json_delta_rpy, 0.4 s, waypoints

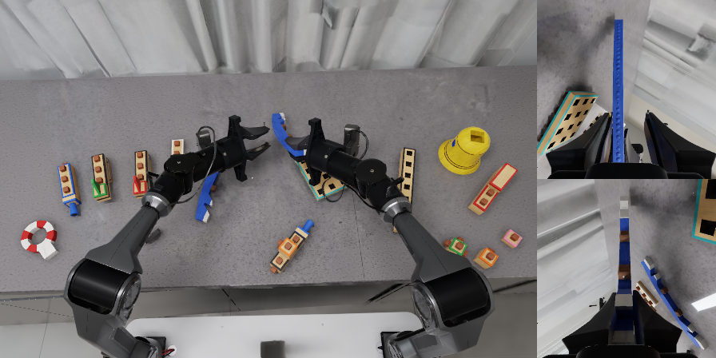R 438 -53 129, 61 66 -45, -57 -3 -82, 14. L 455 6 131, 58 -74 -35, 55 4 84, 33. Camera -6 -8 888, 42 1 -91, -2 -100 -2

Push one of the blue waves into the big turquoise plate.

{"right": {"position": {"x": -4.5, "y": 4.3, "z": 14.4}, "rotation": {"roll": 0.9, "pitch": -1.6, "yaw": 1.1}, "grip": 0.00}, "left": {"position": {"x": -0.2, "y": 0.0, "z": -0.4}, "grip": 0.32}}
